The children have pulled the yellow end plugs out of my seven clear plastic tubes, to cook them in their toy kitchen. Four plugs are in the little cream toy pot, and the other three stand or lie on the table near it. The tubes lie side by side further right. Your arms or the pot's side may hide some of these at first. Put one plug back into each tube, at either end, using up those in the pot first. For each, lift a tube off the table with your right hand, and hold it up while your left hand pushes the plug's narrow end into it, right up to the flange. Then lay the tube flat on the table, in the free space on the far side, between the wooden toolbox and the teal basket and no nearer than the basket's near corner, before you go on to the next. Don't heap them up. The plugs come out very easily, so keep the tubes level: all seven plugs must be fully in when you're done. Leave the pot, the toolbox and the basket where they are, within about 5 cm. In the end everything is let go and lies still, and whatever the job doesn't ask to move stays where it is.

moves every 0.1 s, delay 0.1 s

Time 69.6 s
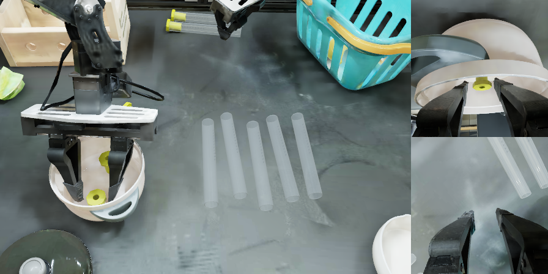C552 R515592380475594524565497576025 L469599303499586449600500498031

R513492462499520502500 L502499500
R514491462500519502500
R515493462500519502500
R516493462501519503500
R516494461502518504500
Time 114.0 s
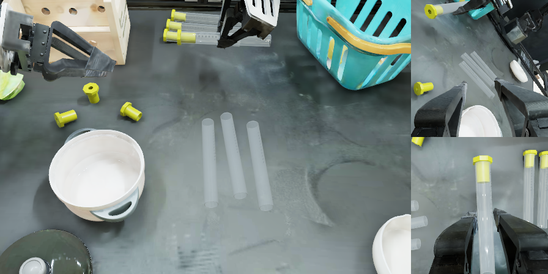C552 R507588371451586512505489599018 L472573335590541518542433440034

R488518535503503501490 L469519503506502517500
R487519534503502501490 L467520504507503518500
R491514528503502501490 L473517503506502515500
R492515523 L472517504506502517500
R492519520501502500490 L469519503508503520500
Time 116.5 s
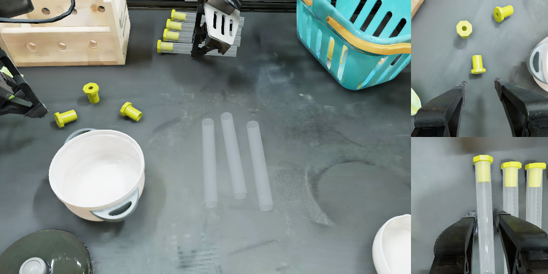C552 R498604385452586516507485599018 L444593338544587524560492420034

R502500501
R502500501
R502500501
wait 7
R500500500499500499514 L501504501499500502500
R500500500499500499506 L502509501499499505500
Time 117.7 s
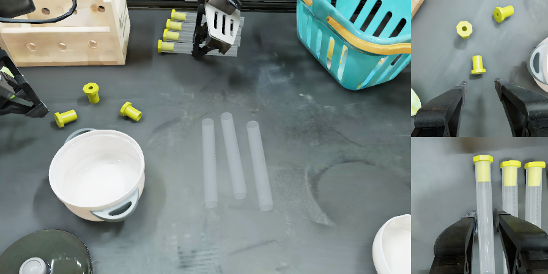C552 R499604385452586516507485599019 L444593338543587523560491421034

L503511502499500506500
R497499498 L504511502499500506500
R496497498501499501500 L503510502499499506500
R495494498 L503509503499499505500
R494489499502499502500 L502509503499499505500
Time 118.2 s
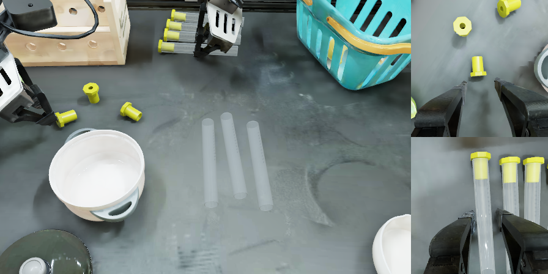C552 R499604386453587516508486599024 L446598338535591522562496421034

R493484498502498503500 L502509503499499504500
R494471492501501505500 L501507503500499503500
R496457488501503506500 L501505504500499502500
R495452485501504507500 L501503503
R498464478497508504500 L501503503500499502500
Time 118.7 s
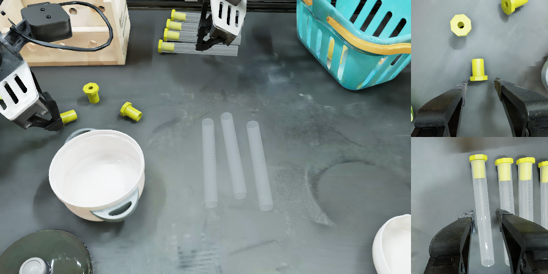C552 R501596385451585518513487598024 L447601339530593522562498422034

R501477470492513502500 L501503503
R504484467491515500500 L500504503499499502500
R505487466491516499500 L500503503
R505487467492517499500 L500502503
R506488467492517499500 L500502502500500501500
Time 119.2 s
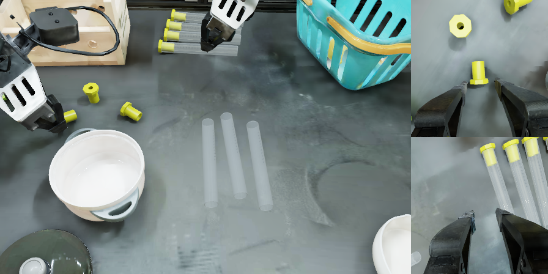C552 R505593373458589517540501592024 L447603339527594521563499422034

R506489466494517499500 L500501502
R506489466494518499500 L500500502
R507489466495518499500 L499499502
R508489466496518499500 L499499502
R508490465498518500500 L499499502
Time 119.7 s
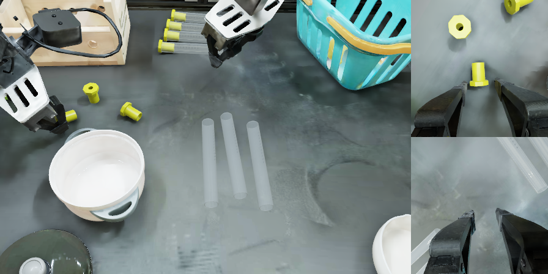C552 R510592361468593519569508572024 L447603339527594521562500422034

R508491464499518500500
R508491464500518501500
R509491464501518502500
R509491463502518503500
R510492463503518503500
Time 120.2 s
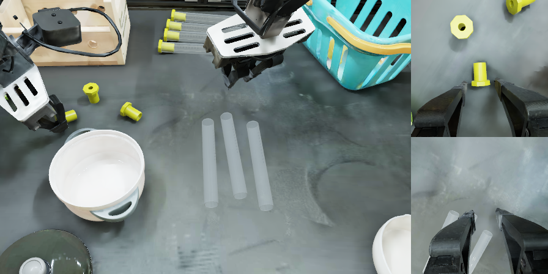C552 R516591347477593527589510544024 L447603340527594521562500422034

R510492462504518505500
R511493462505517506500
R511493463506515507500
R509494467506512508500
R507495473505509507500
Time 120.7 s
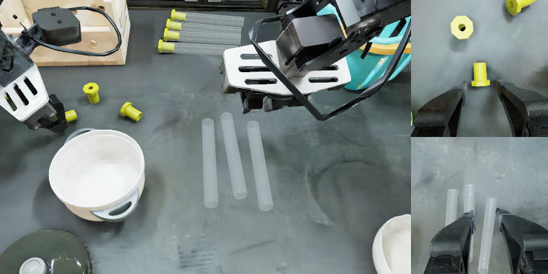C552 R522590333479590539598516515024 L447603340527594521562500422034

R504500479505505504500
R502504484504503502500
R501507487504501501500
R501509489503501500500
R501508490
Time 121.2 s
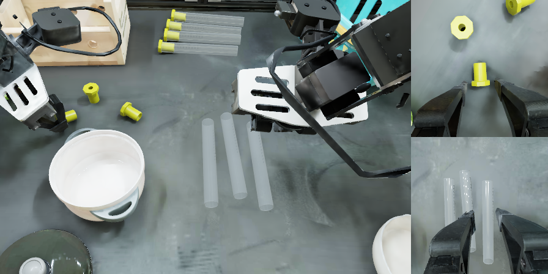C552 R523591327479587545598520506024 L447603340527594521562500422034

R501507490502500500500
R501507490503500500500
R501507490503500500500
R500505492
R500503494
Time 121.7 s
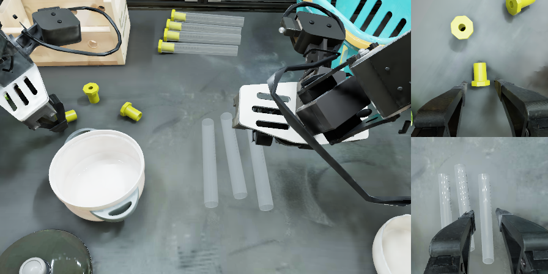C552 R524594325480586548598521503024 L447603340527594521563500422034

R499501496
R500501496
R499501496
R499501495
R499501496
R499500498
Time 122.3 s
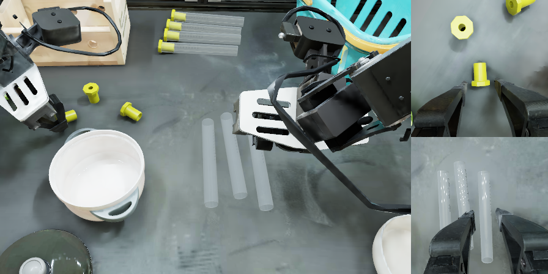C552 R524594324480585548598520505024 L447603340527594521563500422034

hold
hold
hold
R499507500500501498500 L500500500500500500467
R498516501501501496500 L500500500500500500467
R497518501501501495500 L500500500500500500480
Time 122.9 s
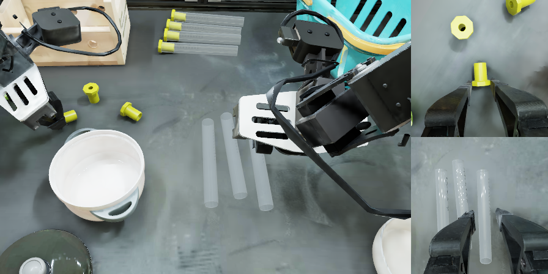C552 R524597324482585549598517505024 L447603340527594521563500422021

R496517501501501496500 L500500500500500500480
R496513500500501497500 L500490500501500496480
R496509500 L500482500502499492490
R496506500500501499500 L499480499502500491490
R496503500 L496490498501500495490
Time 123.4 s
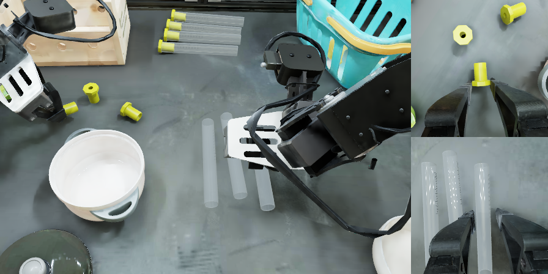C552 R524603324487586550599512505024 L449597340535591523563496422021

R497501500 L495493498500500496490
R497500501 L495494498500500497490
R497499501 L496494499501500497490
R497499501 L496495499501500497490
R497499500 L495496499501500497490
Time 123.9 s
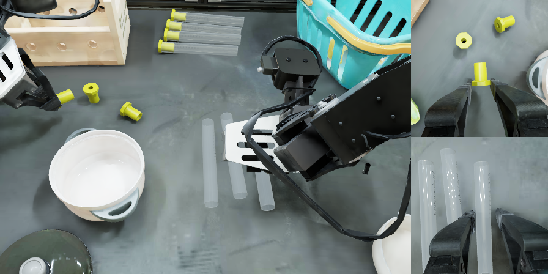C552 R524604324488586550599511505024 L449592340541588524562493422021

R497500500 L496496498
R497500500 L496497498500500498490
L496499498
L496502498
L496505498
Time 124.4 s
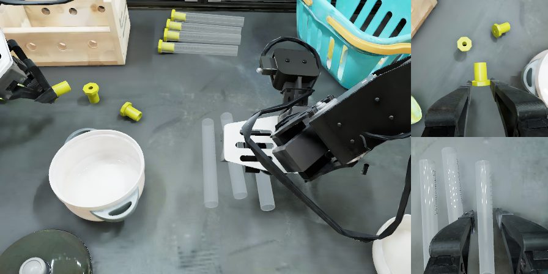C552 R523604324487586550599512505024 L449589340545585525562490422021

L496505499
L495506498
L497505499
L498503499
L499502499
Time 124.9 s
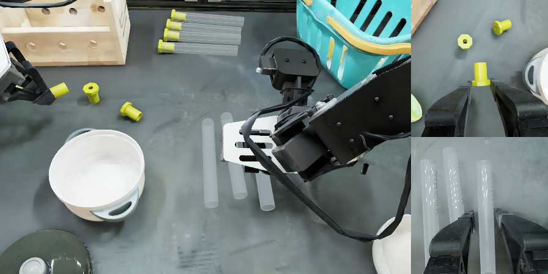C552 R523604324487586550599512505024 L448590340544586525562491422021

hold
hold
hold
hold
R500500501500500499476 L509495499499501502490
R500500501500500499476 L517489498498503503490
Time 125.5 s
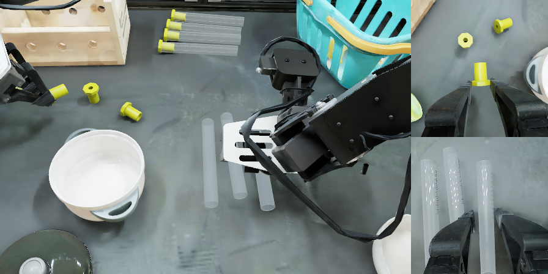C552 R523604324487586550599512505019 L447591340543587524562491422021

R501500501500500499482 L526483498497504504490
R501500501500500499482 L529480498497504504490
R500485501499498503482 L526482498496503503490
R499470501499497507490 L524483498496503502490
R500459501498496509490 L522484499496503502490
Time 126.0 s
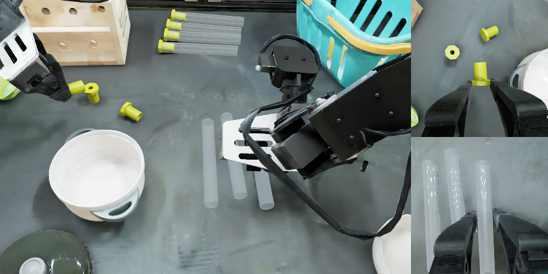C552 R522600324485586549599515505019 L456586338537591517558492419021

R502462503499489506490 L523482499495503502490
R503467505500483503490 L526480500494504502490
R503474507501479501490 L527479501494504502490
R503479507502479500490 L527478501493504501490
R503482506503479499490 L527479501493504500490
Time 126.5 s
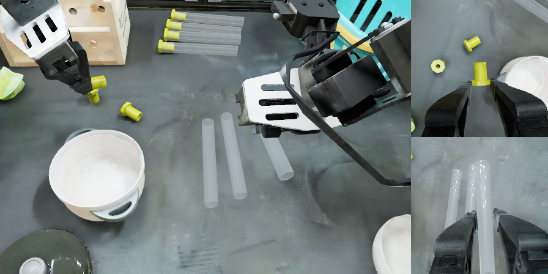C552 R522587326470585544594519529019 L465580336532594507551488415021

R503484506503479499490 L526479501493504500490
R502484506502478499490 L525479501493504499490
R503485506502479498490 L525479500492505499490
R503484506502479498490 L524479501492505498490
R503484504502479499490 L523479501492505497490
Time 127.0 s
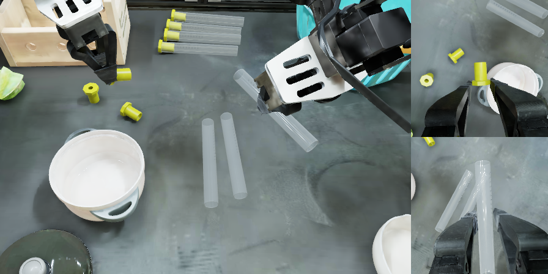C552 R523580329459584535579512560019 L474575335529595493544480413021

R502484504501480499490 L522480501493505497490
R502486504501480499490 L522480501493505496490
R502486505501480498490 L521480500493506496490
R502485504501480499490 L520479501493506496490
R501484504501480499490 L520480501493506495490
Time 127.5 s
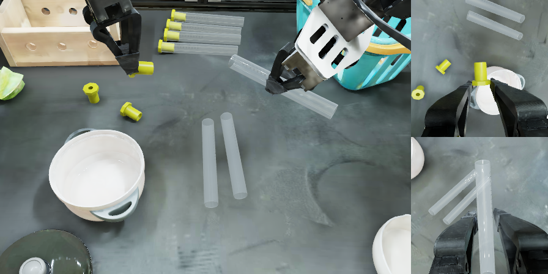C552 R524574331454585524554506584019 L481571334529594480536470411021

R499482504501480500490 L520480501494506495490
R498480504501480500490 L520480501494506495490
R497480504501481500490 L519479501494507494490
R497480504501481500490 L519480501494507494490
R498480504500480500490 L519479501494506493490
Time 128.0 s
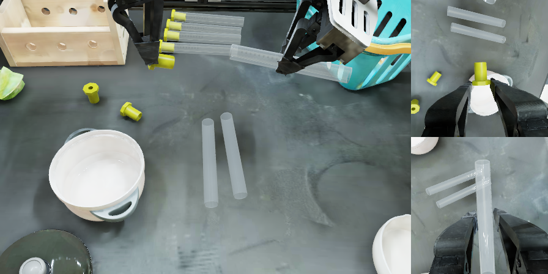C552 R525567334452587511523500597019 L488567333529590468525460412021

R497479504500480500490 L519480501494506493490
R498480504500481500490 L519479501494506493490
R497485502499488501490 L514482501496504495490
R497491500499496502490 L513484502498502495490
R496495498 L513486502499502495490
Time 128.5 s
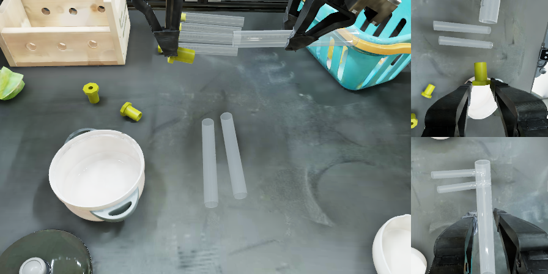C552 R526562336452588500499499600019 L493564333529587459517453413021

R496496498 L513486502499502495490
R495496498 L512485502499502496490
R495496498 L512485501499501496490
R496497498 L512485501499501496490
R498498498 L511485500499501495490
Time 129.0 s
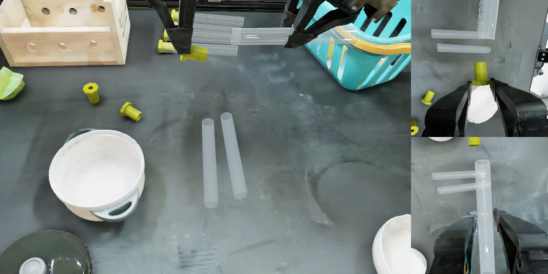C552 R525561336451587500499499600019 L497564333529586457515452414021

R499498499 L508486500500501496490
L506486500500501496490
L505486500500501496490
L504486501500501496490
L504486500501501496490
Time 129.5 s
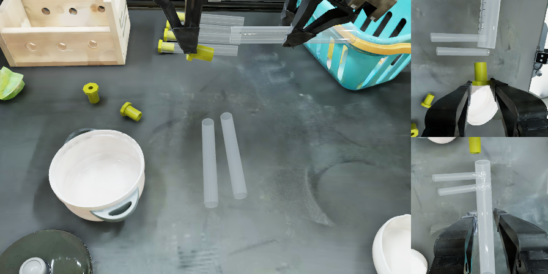C552 R525561336451587500499499600019 L498564333529585456515451414021

L504485500501501496490
L503488500501500497490
L501490499
L500492500
L500494500
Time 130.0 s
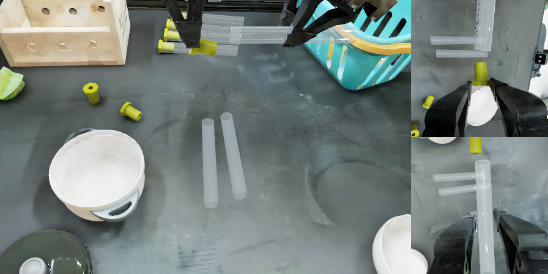C552 R525561335451587500499499600019 L499561333531585457513451414021

L501497500
L500499500
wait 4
L503498503500500499490
L506495506500499498490
L508495506
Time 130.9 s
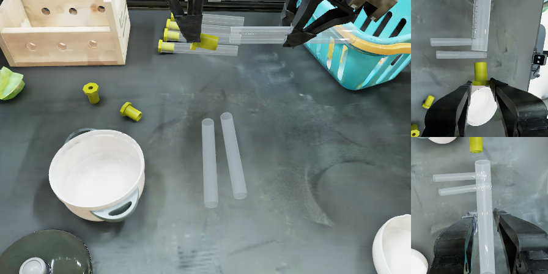C552 R525561335451587500499499600019 L500559333533584457512451413021

L507499506500500499490
L507503504
L506506504500500500490
L505506503
L505507502
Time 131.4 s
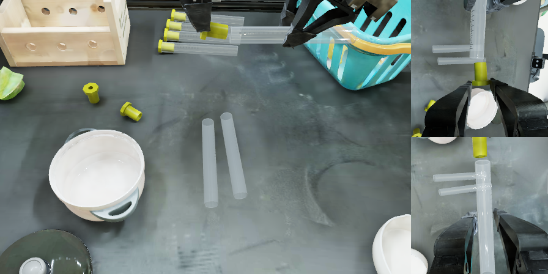C552 R525561335451587500499499600019 L502557334535584458511452413021

L504506502
L503506501
L502506501
L502507501
L502507501
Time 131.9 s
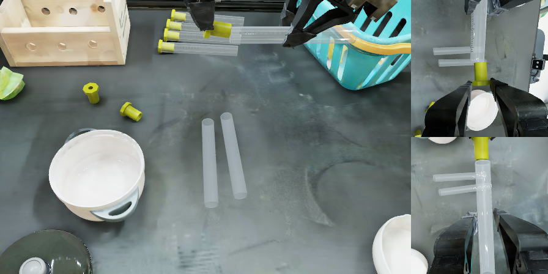C552 R525561335451587500499499600019 L503558335535584458511452413021

L501505500
L501504500
L500502500
hold
hold
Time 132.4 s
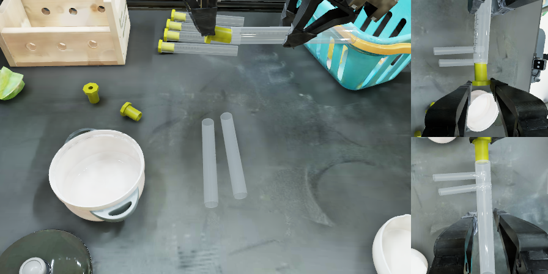C552 R525561335451587500499499600019 L503559335535584458511452413021

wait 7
L499499500
L499498500
L499496501501500499490
L500496500
L500496500
L500496500
L500496500
L501496500
L502497500
L503497501
L504497501
L504498500
L503498501
L503499500
